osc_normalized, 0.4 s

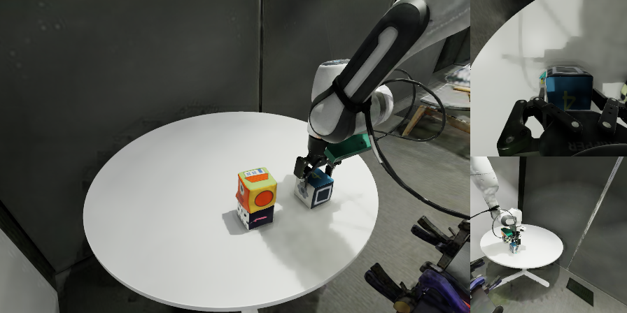R 535 28 64, -1 0 -100, 18 98 0, 88. Camera 197 529 549, 69 -45 -56, -57 -82 -5

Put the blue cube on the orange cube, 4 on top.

[0.001, -0.003, -0.010, -0.002, -0.003, 0.013, -0.09]
